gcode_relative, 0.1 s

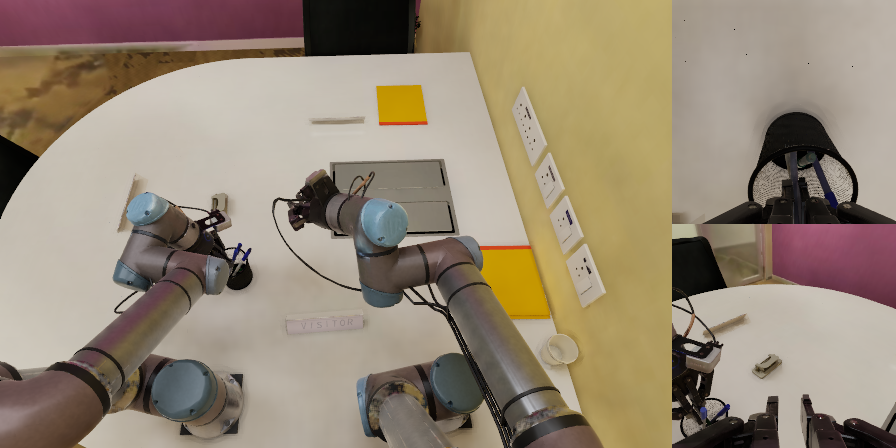R 368 47 332, 57 57 -60, 71 -71 0, 20. L 335 256 108, 5 -32 -94, 99 15 0, 6. Camera -154 -45 1080, 53 1 -85, -2 -100 -2

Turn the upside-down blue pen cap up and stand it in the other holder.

T1 G91 G1 X0.0 Y0.0 Z0.0 A0.0 B0.0 C0.0 S20.6
T2 G91 G1 X0.0 Y0.0 Z0.0 A0.0 B0.0 C0.0 S0.2
